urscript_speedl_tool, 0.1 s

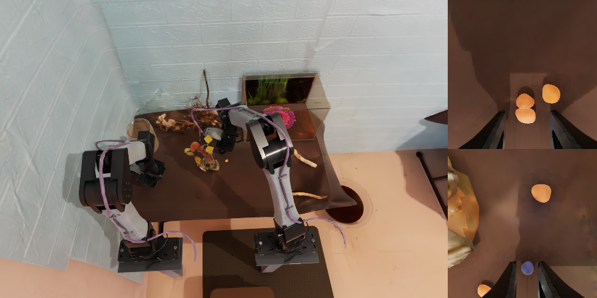R -20 910 551, -25 97 -5, 22 11 97, 16. L -281 916 412, 0 100 -1, 39 1 92, 34. Camera 930, -1 85 52, 100 2 0

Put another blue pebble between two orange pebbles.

speedl(in_tool([-0.031, -0.014, -0.089, -0.12, -0.26, 0.39]), a=5) # right
rq_move(169) # right
speedl(in_tool([0.010, -0.002, -0.010, -0.09, 0.01, -0.03]), a=5) # left
rq_move(158) # left
